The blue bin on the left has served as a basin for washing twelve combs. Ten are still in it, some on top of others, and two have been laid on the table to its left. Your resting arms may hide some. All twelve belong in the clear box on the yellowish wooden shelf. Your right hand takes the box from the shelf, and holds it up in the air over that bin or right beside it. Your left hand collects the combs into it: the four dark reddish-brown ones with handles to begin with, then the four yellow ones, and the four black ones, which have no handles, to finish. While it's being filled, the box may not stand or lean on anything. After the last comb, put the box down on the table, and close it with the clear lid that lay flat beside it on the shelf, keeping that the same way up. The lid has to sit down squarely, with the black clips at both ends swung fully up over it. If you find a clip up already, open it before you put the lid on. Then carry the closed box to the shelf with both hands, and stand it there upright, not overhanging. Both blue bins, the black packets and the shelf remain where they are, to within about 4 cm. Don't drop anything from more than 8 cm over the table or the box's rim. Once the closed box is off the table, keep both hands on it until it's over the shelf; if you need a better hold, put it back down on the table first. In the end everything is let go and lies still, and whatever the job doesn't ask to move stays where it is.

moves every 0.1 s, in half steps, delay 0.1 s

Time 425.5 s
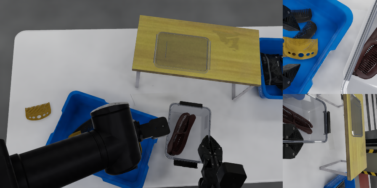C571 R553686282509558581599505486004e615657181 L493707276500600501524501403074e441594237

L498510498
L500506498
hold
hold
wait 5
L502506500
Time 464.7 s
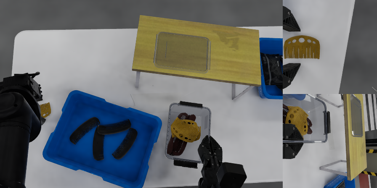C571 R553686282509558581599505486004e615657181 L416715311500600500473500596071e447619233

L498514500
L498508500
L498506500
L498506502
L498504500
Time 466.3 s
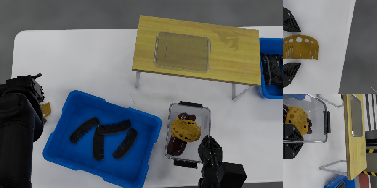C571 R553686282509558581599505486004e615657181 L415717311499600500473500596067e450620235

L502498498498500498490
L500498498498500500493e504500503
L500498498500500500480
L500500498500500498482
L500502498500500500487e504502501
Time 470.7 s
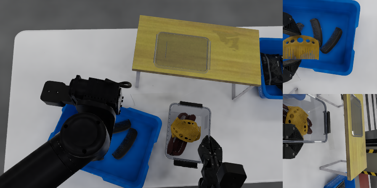C571 R553686282509558581599505486004e615657181 L476678296500600499520501598055e432610224

L556488493502512502490
L576486488500516500490
L551490491500510500490
L546492493502510500490
L559494489500512500490e521482529
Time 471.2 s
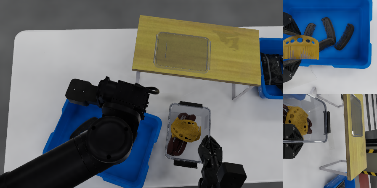C571 R553686282509558581599505486004e615657181 L490675294500600500530500595055e437607231

L576492486500516500490e530480536
L546490495502512502490
L548496493502512500490
L559498491500512500490
L576498486500516500490e540486534
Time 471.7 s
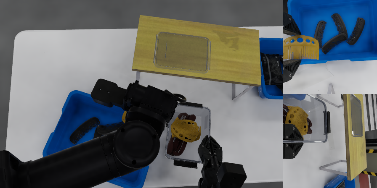C571 R553686282509558581599505486004e615657181 L504674292500600500539500592055e442605236

L548498493500510500490e526478525
L546496495502510502490
L558498493502512500490
L574500486500516500490
L544500492500508500490
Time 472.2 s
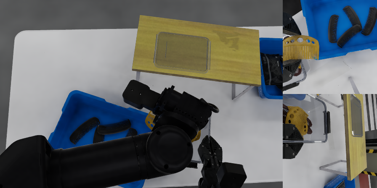C571 R553686282509558581599505486004e615657181 L521674288500600500551500586055e452603243

L546500495500508500490
L558498493502512500490e542486524
L574498488502516500490e554486527
L544498496502510502490
L529526497500506502490
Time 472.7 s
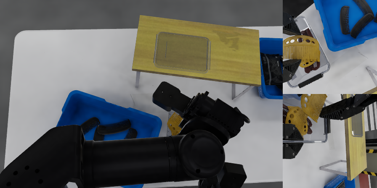C571 R553686282509558581599505486004e615657181 L534674286500600500558500582055e461603248

L527552497500506500490
L520566494
L503564494
L498562498
L498562498
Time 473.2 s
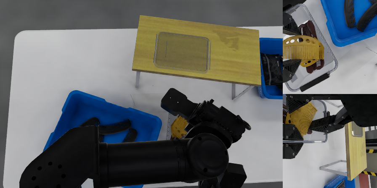C571 R553686282509558581599505486004e615657181 L539686286501600500560499580055e466608248

L498540498
L498516498
L502500502500500500514
L502500502500500500509
L500500500500500500507
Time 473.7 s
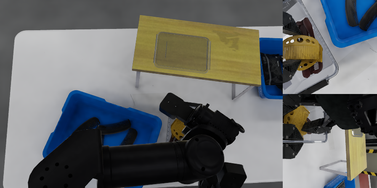C571 R553686282509558581599505486004e615657181 L538692285500600500560500580058e467611247

hold
hold
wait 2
L500466502
L500432502
L503410507
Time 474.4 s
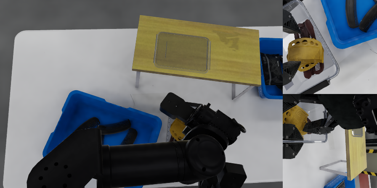C571 R553686282509558581599505486004e615657181 L538686285500600499560501580062e466609248

L501410504
L501444504
L501478506
hold
hold
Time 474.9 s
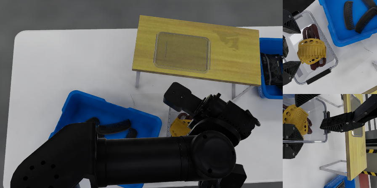C571 R553686282509558581599505486004e615657181 L539675285500600500561500580062e464603248

L472500499500516502500
L448500496500532502500
L433500497502538500500
L438498496502538500500
L438498496500538500500
L437498498500538500500
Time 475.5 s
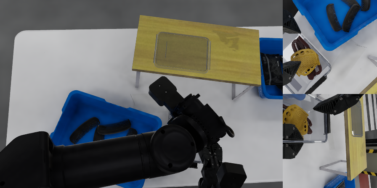C571 R553686282509558581599505486004e615657181 L526675284500600500581500559062e450600243

L435500498500538500500
L435500500500538500500
L435502502502536500500
L435504502502536500500
L437512498500538500500
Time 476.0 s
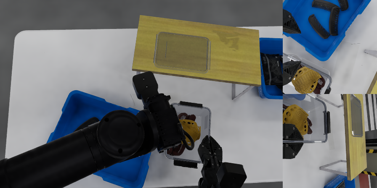C571 R553686282509558581599505486004e615657181 L511675283500600500596500527062e437596234

L439520500500538502500
L443532501500536502500
L449540500500536500500
L456548497500536500500
L462556497500536502500
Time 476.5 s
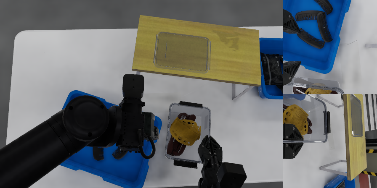C571 R553686282509558581599505486004e615657181 L497682283501600501600499492062e434595231

L468560496498538502500
L474560495498538502500
L478558496498536502500
L489552496498534500500
L494536497498522500500
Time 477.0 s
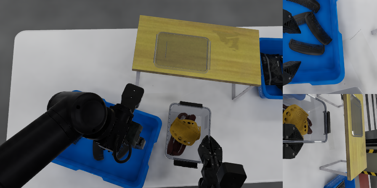C571 R553686282509558581599505486004e615657181 L490696282500600501591500459062e437598233

L498530498500512500500
L500530498500508500500
L503528496498508500500
L502524498500506500500
L498520498500506500500
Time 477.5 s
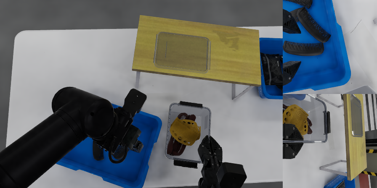C571 R553686282509558581599505486004e615657181 L490704283500600501586500449062e439601235

L501518496
L501518496498504502500
L501518496498504502500
L499518496500504500500
L499512496
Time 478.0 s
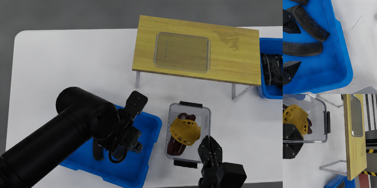C571 R553686282509558581599505486004e615657181 L490707283500600501584500446062e440603235

L499506494
hold
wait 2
L500514498
L502524498498502502500
L503530496
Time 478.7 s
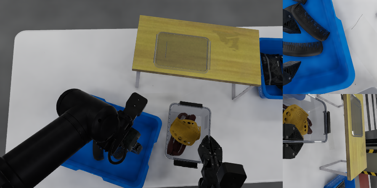C571 R553686282509558581599505486004e615657181 L490710282500600501584500445062e441604235

L502526498
L500522498
L502518498
L502510498
L500504498
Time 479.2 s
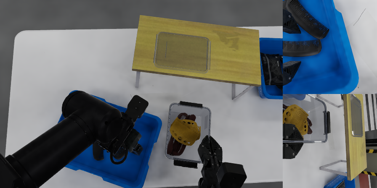C571 R553686282509558581599505486004e615657181 L490715282500600500583500445062e442606236

L500502500500500500464
L500502500500500500464
L500502500500500500471
L500502498500502500488
L498502498500502500489
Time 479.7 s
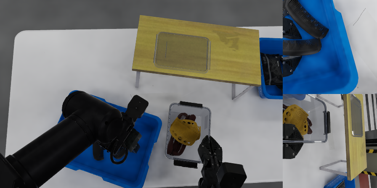C571 R553686282509558581599505486004e615657181 L490715282500600500583500445038e442606236

L498502498500500500489
L498502498500500500489
L498480498
L498456498
L499414504
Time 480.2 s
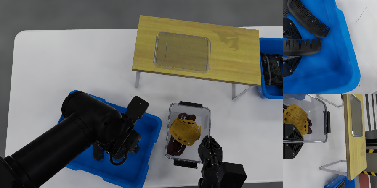C571 R553686282509558581599505486004e615657181 L490713281500600499583500444038e442605236

L502388511
L503424515
L502470513
L500496502
hold
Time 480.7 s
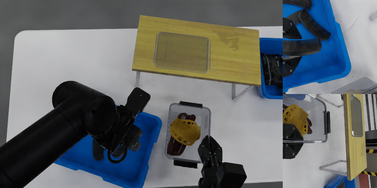C571 R553686282509558581599505486004e615657181 L490698282500600500583500444038e439597235

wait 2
L510452502500494500490
L518408503500488500490
L532390514502486500490
L540398514502486500490
L556434517502490500490
L564466517502492500490
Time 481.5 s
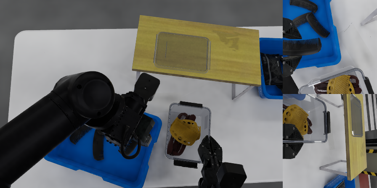C571 R553686282509558581599505486004e615657181 L500675283501600500589499455038e440589237

L569482511500492502490
L539490508
L541498510502494500490
L557502511500490500490
L575502511500492500490
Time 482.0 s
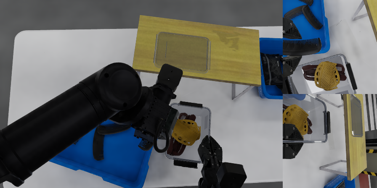C571 R553686282509558581599505486004e615657181 L512673285500600500592500460038e447586242

L544504506
L544504504500494500490
L559504509500490500490
L576504509498492500490
L546504507
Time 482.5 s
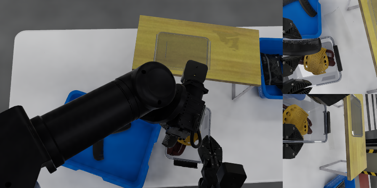C571 R553686282509558581599505486004e615657181 L527672288500600500594500466038e456587248

L539522508500494502490e532524512
L547538509500492502490e540536514
L543532498
L514538501
L501552504
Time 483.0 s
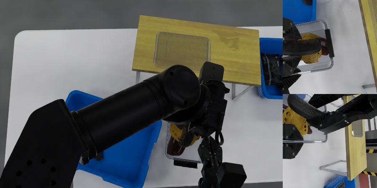C571 R553686282509558581599505486004e615657181 L537679290500600500595500470038e466592251

L503562496
L501562494
L501538496
L500516498
L502504500500500498514
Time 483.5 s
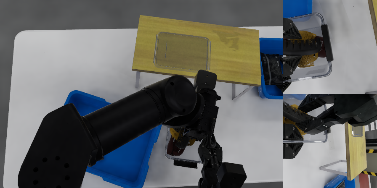C571 R553686282509558581599505486004e615657181 L537689289499600499595500470038e467597251

L502502500500500498509
L502502498500500500507
hold
hold
hold
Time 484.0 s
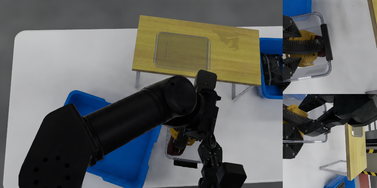C571 R553686282509558581599505486004e615657181 L537690289500600500595500470046e467597251

hold
L500470500
L500442500
L501422506
L499422506e486472499
L499452504e490488498
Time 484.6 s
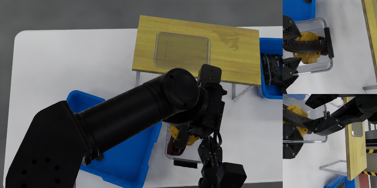C571 R553686282509558581599505486004e615657181 L537679289500600499596500470046e466593251

L502482502
hold
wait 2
L469500500500504500500
L438500502500510500500
L425500508500510500500
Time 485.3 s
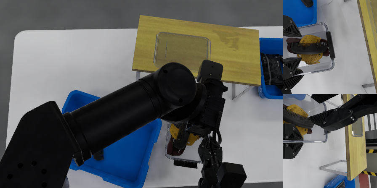C571 R553686282509558581599505486004e615657181 L534675289500600499595500467046e462592250

L429498509500510500500
L429496509502510500500
L429496509502508500500
L429498507500508500505
L429500507500510500505
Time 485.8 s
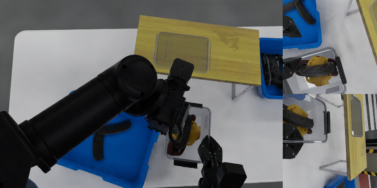C571 R553686282509558581599505486004e615657181 L515675290500600499591500459047e453591246

L429500509502510498500
L431506507500510498500
L430514505500510500500
L434516503500508500500
L436520502498508500500
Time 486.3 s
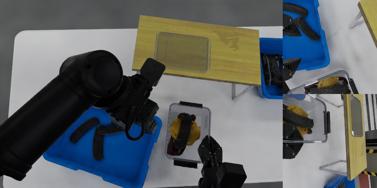C571 R553686282509558581599505486004e615657181 L497677291499600500586501450050e445592241

L436526504498510500500
L438528502500510498500e475502481
L441526501500510498505e472492478
L436526502500512500505
L441526501500510500500
